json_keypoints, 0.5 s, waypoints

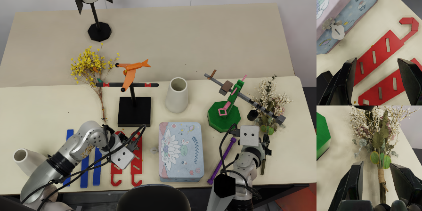R 289 -329 63, 74 -51 -44, -31 -83 46, 31. L 238 74 66, -11 -50 -86, -70 66 -29, 49. Camera -9 -3 864, 46 -2 -89, -5 -100 -1
{"right": {"points": [200.5, -267.4, 115.1, 297.0, -307.6, 50.8, 281.4, -350.2, 74.3]}, "left": {"points": [251.3, 133.9, 169.4, 213.9, 96.3, 56.4, 261.6, 51.2, 76.4]}}

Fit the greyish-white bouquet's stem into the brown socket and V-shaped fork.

{"right": {"points": [207.0, -266.6, 121.1, 292.9, -316.7, 49.4, 276.7, -356.6, 75.7]}, "left": {"points": [249.0, 133.6, 171.9, 215.1, 107.3, 54.7, 257.2, 56.5, 74.1]}}
